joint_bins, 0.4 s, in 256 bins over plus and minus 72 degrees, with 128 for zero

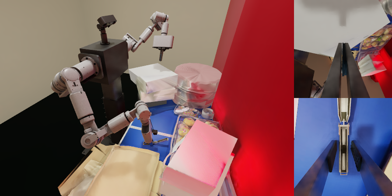R joints -53 67 55 -98 37 103 18, 446 -278 16, 20 7 -98, 34 -94 1, 26. L joints -55 49 25 -106 -146 68 -140, 344 233 404, 4 -50 -87, 100 -5 8, 0. Camera 634 -874 803, -29 77 -56, 94 35 0

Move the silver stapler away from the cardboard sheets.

128 128 128 127 128 129 129 37 128 128 128 128 128 128 128 0
